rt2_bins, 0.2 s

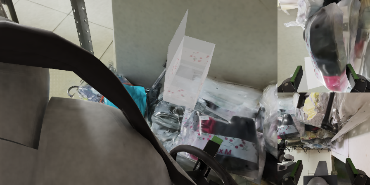R 243 -333 649, 48 0 -88, 0 -100 0, 91. L 367 -74 376, 95 -15 -27, -27 3 -96, 90. Camera -47 -52 1099, 56 24 -79, 39 -92 0

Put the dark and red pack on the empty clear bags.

0 128 128 128 128 128 128 1 128 128 128 128 128 128 0
